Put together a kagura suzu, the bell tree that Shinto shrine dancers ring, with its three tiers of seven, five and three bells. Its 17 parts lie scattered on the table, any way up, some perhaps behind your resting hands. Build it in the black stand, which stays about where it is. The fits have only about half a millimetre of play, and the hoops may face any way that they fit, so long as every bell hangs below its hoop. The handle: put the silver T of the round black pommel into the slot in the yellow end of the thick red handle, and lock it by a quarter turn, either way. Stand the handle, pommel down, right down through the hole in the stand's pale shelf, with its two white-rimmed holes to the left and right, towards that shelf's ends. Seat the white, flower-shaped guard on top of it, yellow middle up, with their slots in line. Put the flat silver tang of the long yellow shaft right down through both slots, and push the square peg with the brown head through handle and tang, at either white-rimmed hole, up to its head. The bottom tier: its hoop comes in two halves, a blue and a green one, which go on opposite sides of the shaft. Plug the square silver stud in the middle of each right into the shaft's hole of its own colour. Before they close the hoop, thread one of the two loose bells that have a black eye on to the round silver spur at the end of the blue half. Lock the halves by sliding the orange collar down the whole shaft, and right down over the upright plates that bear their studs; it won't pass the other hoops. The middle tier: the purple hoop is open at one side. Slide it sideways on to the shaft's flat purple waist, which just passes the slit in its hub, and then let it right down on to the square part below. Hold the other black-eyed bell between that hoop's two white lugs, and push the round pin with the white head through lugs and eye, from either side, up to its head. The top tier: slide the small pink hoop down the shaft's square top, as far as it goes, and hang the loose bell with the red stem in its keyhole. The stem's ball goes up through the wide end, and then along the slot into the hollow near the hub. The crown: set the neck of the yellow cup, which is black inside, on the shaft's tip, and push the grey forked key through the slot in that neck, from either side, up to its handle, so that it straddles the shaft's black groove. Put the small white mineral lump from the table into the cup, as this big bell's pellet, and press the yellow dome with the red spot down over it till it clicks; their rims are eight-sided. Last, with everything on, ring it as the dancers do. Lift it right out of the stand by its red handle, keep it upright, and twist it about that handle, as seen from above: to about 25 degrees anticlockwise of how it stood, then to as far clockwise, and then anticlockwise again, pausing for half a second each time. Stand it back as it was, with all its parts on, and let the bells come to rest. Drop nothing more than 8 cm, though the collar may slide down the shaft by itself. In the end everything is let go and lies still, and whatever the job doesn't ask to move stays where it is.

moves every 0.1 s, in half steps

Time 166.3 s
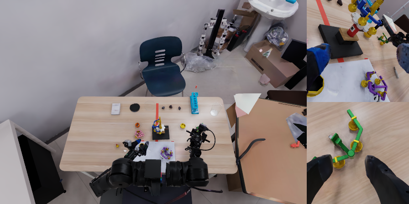C558 R578800376538564567588498452034e551748290 L481779350559513579567437460079e428735277

R506510510
R506510510
R506510510
R505508509
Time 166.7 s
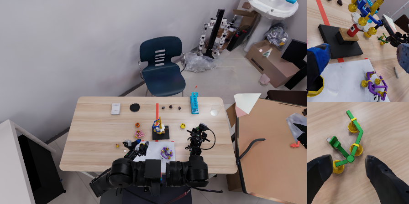C558 R579802377538564567588498452034e551747293 L481779350559513579567437460079e428735277

R502504503498500501466
R503500501498500501466
R503498501500500500480
R503498501500500500492
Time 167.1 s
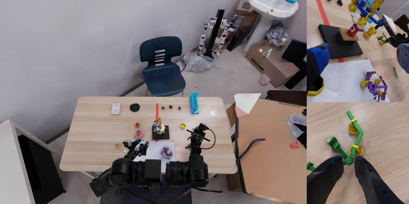C558 R579802378537565567588498452009e551747294 L481779350559513579567437460079e428735277

R502498499500500500492
R502498499500500500492
hold
R501488497 L518490522498496497500
R501472495497500499492 L536482544496490493500
R505470497 L537478538500494493500
